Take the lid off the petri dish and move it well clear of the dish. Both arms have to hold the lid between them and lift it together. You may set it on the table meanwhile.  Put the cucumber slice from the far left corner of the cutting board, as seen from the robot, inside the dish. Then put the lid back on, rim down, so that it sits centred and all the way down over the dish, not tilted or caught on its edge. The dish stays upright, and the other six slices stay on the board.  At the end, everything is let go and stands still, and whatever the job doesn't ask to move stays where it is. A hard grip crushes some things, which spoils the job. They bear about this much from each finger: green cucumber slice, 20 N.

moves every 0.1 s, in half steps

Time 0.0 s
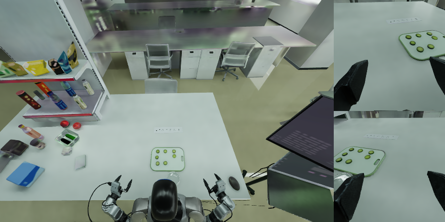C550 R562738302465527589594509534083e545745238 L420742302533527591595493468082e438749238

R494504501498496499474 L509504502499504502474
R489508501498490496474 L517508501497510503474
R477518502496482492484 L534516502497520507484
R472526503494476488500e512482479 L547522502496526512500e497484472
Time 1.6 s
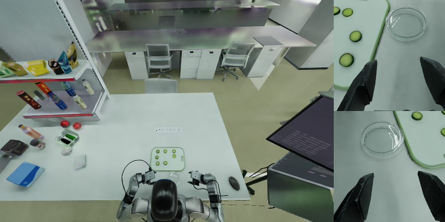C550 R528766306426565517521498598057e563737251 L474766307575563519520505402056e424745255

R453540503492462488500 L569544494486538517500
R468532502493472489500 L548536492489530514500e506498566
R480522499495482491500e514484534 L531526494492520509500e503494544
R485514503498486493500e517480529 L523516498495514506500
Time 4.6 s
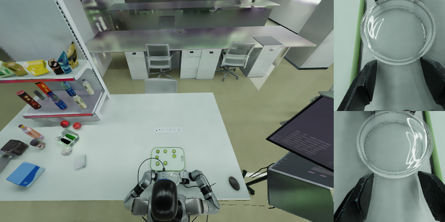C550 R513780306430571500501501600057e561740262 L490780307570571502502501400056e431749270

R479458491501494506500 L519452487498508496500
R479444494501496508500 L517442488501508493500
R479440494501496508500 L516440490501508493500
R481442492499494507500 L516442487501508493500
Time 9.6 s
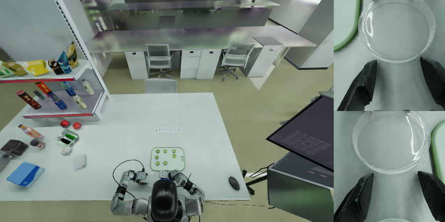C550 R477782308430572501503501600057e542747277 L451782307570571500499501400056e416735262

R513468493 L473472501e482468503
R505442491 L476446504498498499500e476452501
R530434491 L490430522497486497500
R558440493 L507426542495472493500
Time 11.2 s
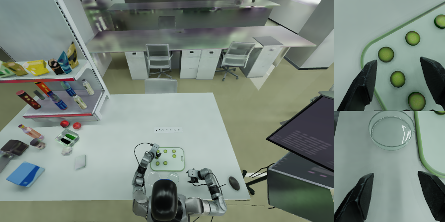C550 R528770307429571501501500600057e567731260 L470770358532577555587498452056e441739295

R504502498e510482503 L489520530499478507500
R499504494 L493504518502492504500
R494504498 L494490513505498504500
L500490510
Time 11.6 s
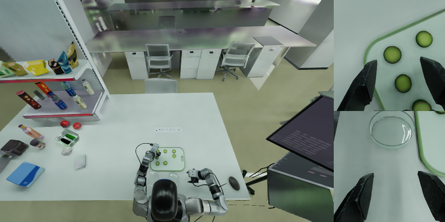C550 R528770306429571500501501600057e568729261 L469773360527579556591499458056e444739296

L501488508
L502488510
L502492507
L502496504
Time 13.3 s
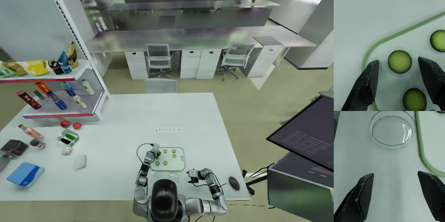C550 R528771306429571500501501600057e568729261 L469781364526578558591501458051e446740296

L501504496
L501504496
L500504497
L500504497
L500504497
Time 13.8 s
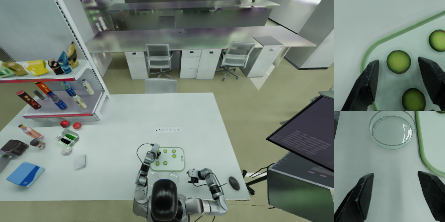C550 R528771306429571500501501600057e568729261 L469781364526577558591501458051e446740296

L498504499
hold
hold
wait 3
L500502497500500500495
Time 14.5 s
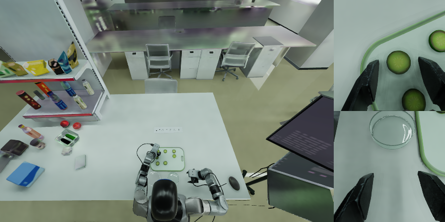C550 R528771306429571500501501600057e568729261 L469781364527577558591501458050e446740296

L500502497500500500495
L500502497498500499494
L498502499498500499494
L498502499498500499494
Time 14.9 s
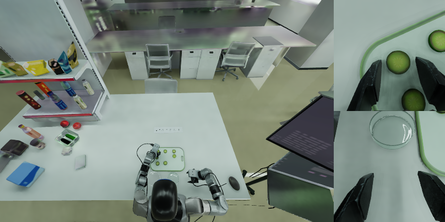C550 R528771306429571500501501600057e568729261 L469781364527577558590501457043e446740296

L498502499500500500494
L498502499499500502494
L498502499499500502494
L500502497500500500494
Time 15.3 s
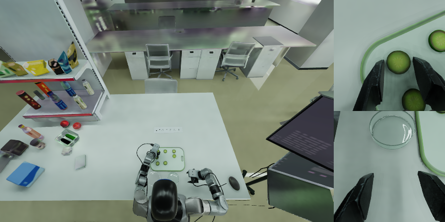C550 R528771306429571500501501600057e568729261 L469781364527577558590500457035e446740296

L498502499500500500494
L498502499500500500494
L498502499498500499494
L498500499500498500494
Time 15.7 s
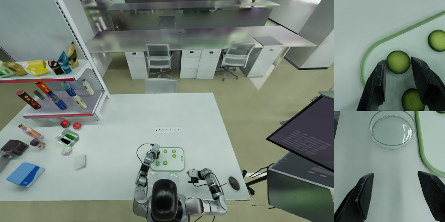C550 R528771306429571500501501600057e568729261 L469781364527577558590500457031e446740296

L498502499499498502495
L500502500500498500495
L500484500498500499507
L500468500
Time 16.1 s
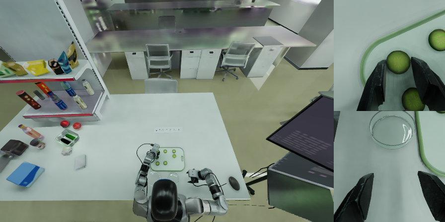C550 R528771306429571500501501600057e568729261 L468781363526578557591501458031e446740296

L508440491500504500500
L518412491505510497500
L544414461509528495500
L562436427509544495500
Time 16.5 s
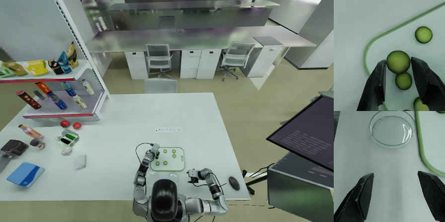C550 R528771306429571500501501600057e568729261 L470773357529580553587500451031e443739296

L581458401508556496500
L587466393507562495500
L587472390507562495500
L584474387507562495500
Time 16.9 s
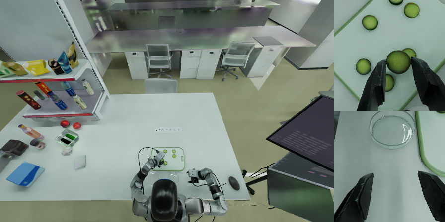C550 R528771306429571500501501600057e568729261 L482770338545580540566500425031e439742291

L586476384507562495500
L583478385505562494500
L580482382505560494500
L579484381502560494500
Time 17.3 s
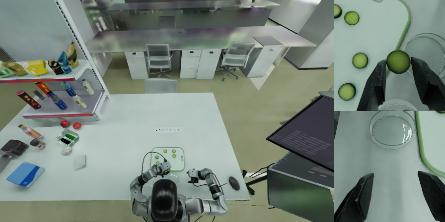C550 R528771306429571500501501600057e568729261 L495768318558578523537500407031e438743289

L564506405502548494500
L548530428501536496500
L532542464502520494500
L521544486505510494500e478496490
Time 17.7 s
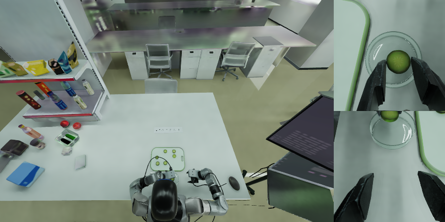C550 R528771306429571500501501600057e568729261 L501774306560579510518498402031e438744287

L512536504505502494500e481494492
L514528501503502493500
L518514499502504491500
L512510504505502494500
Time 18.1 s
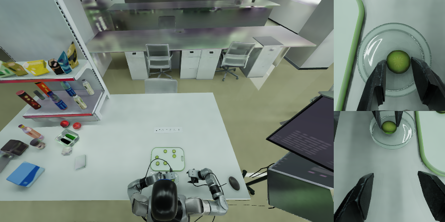C550 R528771306429571500501501600057e568729261 L501781305561579510518498402031e435744286

L511500506505502494500
L511494506503500493500
L509490505502500494500
L509490505504500495500
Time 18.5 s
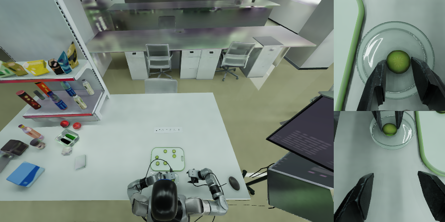C550 R528771306429571500501501600057e568729261 L502782306561578510518499402031e435744286

L506490505
L507490503
L507490503
L506492505
L505492504
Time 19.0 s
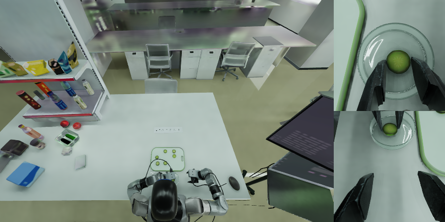C550 R528771306429571500501501600057e568729261 L502781306562578511518500402031e435744286

L503494503
L502496501
L502500501
hold
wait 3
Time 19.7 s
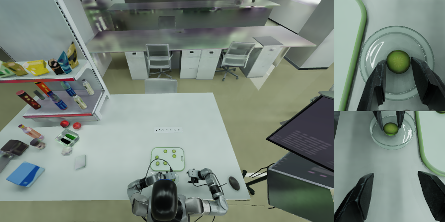C550 R528771306429571500501501600057e568729261 L503780306563577511518500402031e435744286

L500500500500500500514
L500500500500500500512
L500500500500500500507
hold
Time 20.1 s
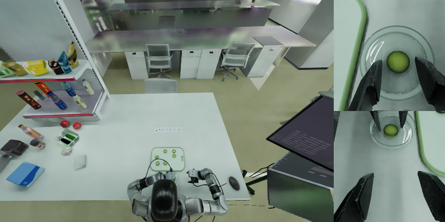C550 R528771306429571500501501600057e568729261 L503780306563577511518500402042e435744286

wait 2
L498478499
L496456499
L476430498498502499500
L456418498
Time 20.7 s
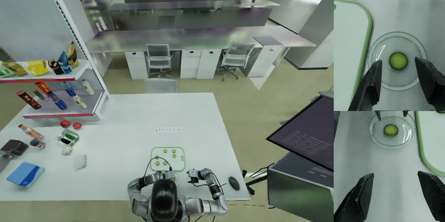C550 R528771306429571500501501600057e568729261 L500772307563577512518501402042e433741286

R487500500e503490505 L412444498498508496500
R474500500e504494508 L380474495499512494500
R446502497 L361494500501514493500
R424504498 L378486504505518484500
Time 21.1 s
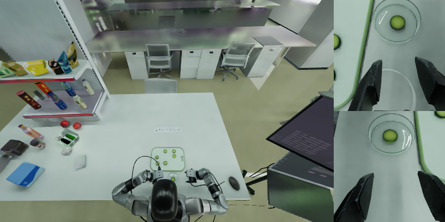C550 R523770307429571501501500600057e568729263 L478770305564577505513496401042e416728276

R407506497 L373488513509516486500
R403510496 L367488515510516488500
R401510495 L366490520512516489500
R403512493 L364492518512514492500
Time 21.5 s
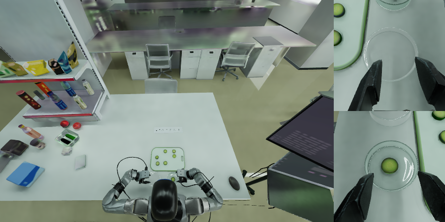C550 R505771307428570500501500600057e563735268 L456770305570572500504496400042e410719265

R403512493 L394508517509508495500
R403514493 L424524511506504499500e508538499
R411512492 L459522506
R421512493 L473508504
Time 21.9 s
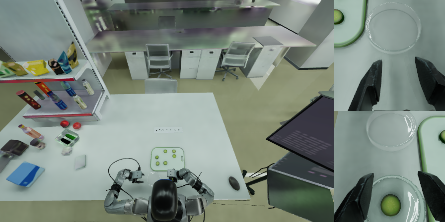C550 R489772307429570500501501600057e555741276 L445774306571570499500499400042e411724264

R443510495 L483496505
R458508494 L491496505
R480506496 L491496505
R488502498 L491496505
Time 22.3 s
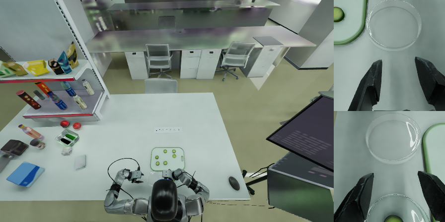C550 R483773306430571499501502600057e549743279 L444774306571571499500499400042e411723264

R494500501 L492496504
R494498501 L496496502
R493498499
R493498499
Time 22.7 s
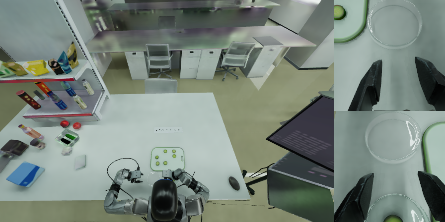C550 R482773307430572499501502600057e549743280 L443773307570571500500499400042e411723264

R496498499
hold
hold
hold
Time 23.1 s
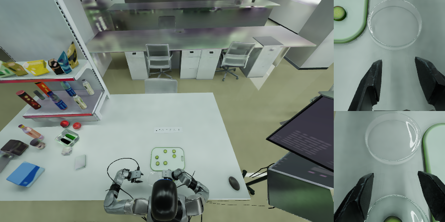C550 R482773307430572500501502600057e549743280 L444773307571571500500499400042e411723264

R493510499 L509514502500500500514
R486524501 L519526502500500500514
R480538502 L526540500500500500508
R477544500 L527548496
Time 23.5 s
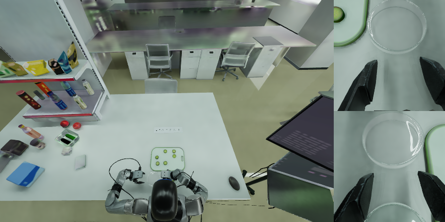C550 R479777307430571500500501600057e547744280 L447777307572570501501500400055e412726264

R478536498 L527536496
R478526498 L524526496
R474514497499500502500 L528514497500504500500
R467506496501496506500 L537508496501506496500
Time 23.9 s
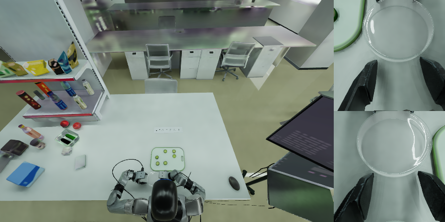C550 R475780307430571500500501600057e543746280 L451780307571570501501500400055e413729265

R473502496501496506500 L529504496501506496500
R478500492501496506500 L525502495502506494500
R481472492502496507500 L523484493501506493500
R482448491501496506500 L523464493501506493500
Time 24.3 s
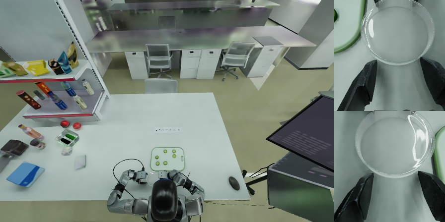C550 R474781307431572500501501600057e542746281 L451780307570571501501500400056e413728265

R488424490499496507500 L528440494501506493500
R492412494501496508500 L530424498502504491500
R526430493501496508500 L562438496502504491500
R556452494501496508500 L593456496503504490500
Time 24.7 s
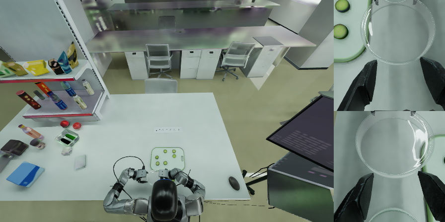C550 R479771307431573500501500600057e545743282 L455770308570571501501500400056e411722265

R579470495501496508500 L617476492500506490500
R583480493500494510500 L620488489499506492500
R583482493501494511500 L619496486498504493500e530560540
R582480494503492513500 L617500486e539566547
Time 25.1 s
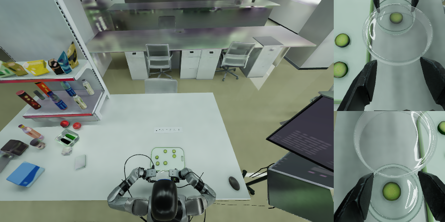C550 R497770307432573500502502600057e558738274 L474768307573569500500500400056e414728271

R579480497503492513500 L615502488
R577482501504494514500 L611502490
R548498498503494513500 L584520488
R521512499504494514500 L558534488501506498500
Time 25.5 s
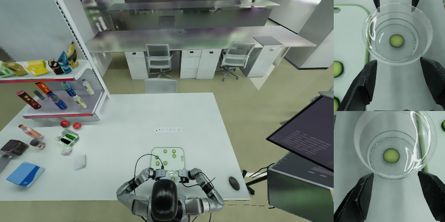C550 R512772307432573500502502600057e565734266 L489770307572570500501499400056e421736279

R496506499504494514500e489516488 L533524491503506497500
R490498500504494511500e491514492 L528506491504508495500
R488490498502496510500 L525492492506508492500
R487488497501496508500 L528488491505510491500
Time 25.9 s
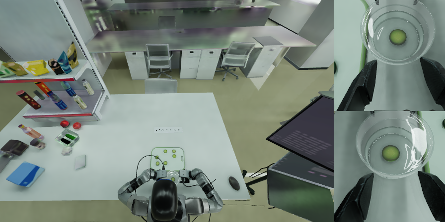C550 R513773307430571500501501600057e564735265 L489774307570572500502498400056e423738279

R487488497502496507500 L526486493505510491500
R487490497501496508500 L528486491505510491500
R487490497501496508500 L526486493506508489500
R487490497501496508500 L526486493508508491500
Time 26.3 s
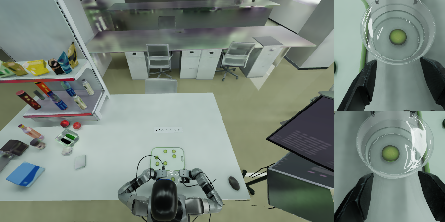C550 R513773307430571499501502600057e564735265 L489774307570572500502498400056e423738279

R487488497502496507500 L526484493506510489500
R487488497502496507500 L526484493505510491500
R487488497502496507500 L526484493505510491500
R487488497502496507500 L526484493506508492500
R487488497502496507500 L526484493508508491500
R487488497501496508500 L526484493505510491500
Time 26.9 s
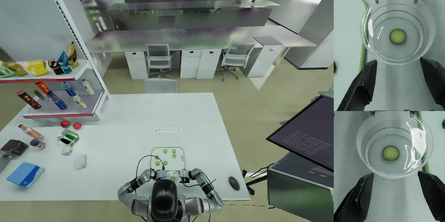C550 R513773307430571500501501600057e564735265 L489774307570572500502498400056e423738279

R487490497501496508500 L528484491506510489500
R487490497501496508500 L526484493506510489500
R487490497501496508500 L526484493506508489500
R487490497501498508500 L526484493506510489500
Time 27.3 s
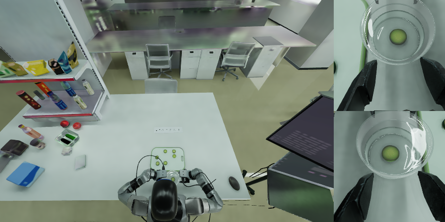C550 R513773307430571500501501600057e564735265 L489774307570572500502498400056e423738279

R485490496501498508500 L526484493505510491500
R489492494501498508500 L529486490505510491500
R493494489501496508500 L531488487506508492500
R492500491501496508500 L531496487506508489500
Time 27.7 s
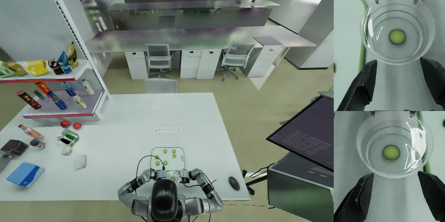C550 R513774306430571500501501600057e564735264 L490774307570572500502498400056e423738279

R489504494502496507500 L530500488506510489500
R487514494501498506500 L529508490506510489500
R486520491499498507500 L529514490505510491500
R486522491499498507500 L530514488505510491500
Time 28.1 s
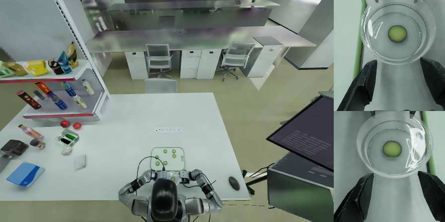C550 R513777306430571500501501600057e563736264 L490778306570572500502498400056e423739278

R486520491501496508500 L530510488506510489500
R485514493501496508500 L530504488506510489500
R485510493501496508500 L530500488506510489500
R486502491499498507500 L530496488503510490500
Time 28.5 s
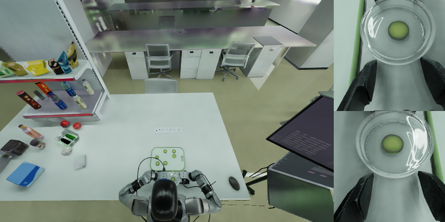C550 R513781306430571500501500600057e562737264 L490781307570571501501500400057e424740277

R485496493499498507500 L529494487502508491500
R483494492499498507500 L527492486502508491500
R483494492498496509500 L527492486502508491500
R483494492498496509500 L527492486502508491500
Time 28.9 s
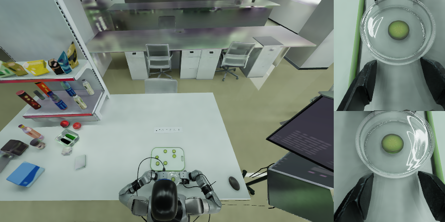C550 R513781306430572500500500600057e562737264 L490781307570571501501500400057e424740277

R485494490498496509500 L527490486502508491500
R483494492498498509500 L527490486502508491500
R483494492498498509500 L527490486502508491500
R483494492498498509500 L527490486502508491500
R483494492498498509500 L527490486502508491500
R483494492498498509500 L527490486502508491500
R483494492498498509500 L527490486502508491500
R485494490498498509500 L527490486502508491500
R500498497499498504500 L514496496501504496500
R515500504500500500500 L499500504500500500500
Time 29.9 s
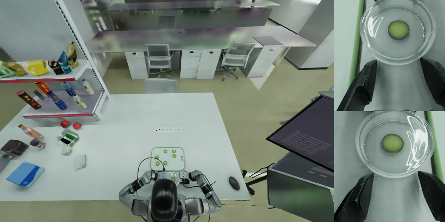C550 R513781306430571500500499600057e563737264 L490781307571571501502500400057e423740277

R522498505 L490498502
R529496503 L483494502
R539480503 L474478500
R542466498 L471464497
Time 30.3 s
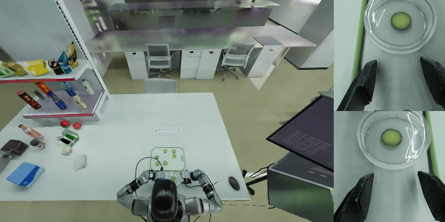C550 R518779307430572500499499600057e564735263 L485780308570572502504499400057e421738275

R548452498496504502500 L464448497503506497500
R550444499497504503500 L461442494503506497500
R544448502497506503500 L467446496503506497500
R537456502497506503500 L475454495501504496500
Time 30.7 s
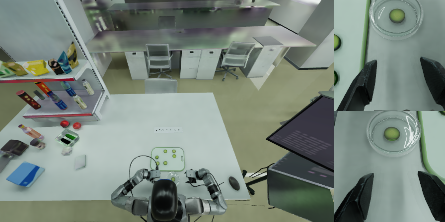C550 R525772306430571499500501600057e568730262 L477772307569572501502499400057e416731272

R522472502 L491470498502504494500
R514486501 L501484498503504497500
R507494501 L507494501
R507496501 L506498499
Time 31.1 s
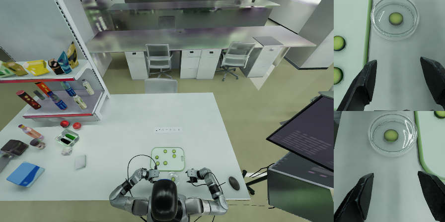C550 R526769306429571500500501600057e568729261 L476769307570571500501499400057e414729272

R509496502 L504500498
R509496502 L506500499
R507498501 L504498501
R504500501 L503500500
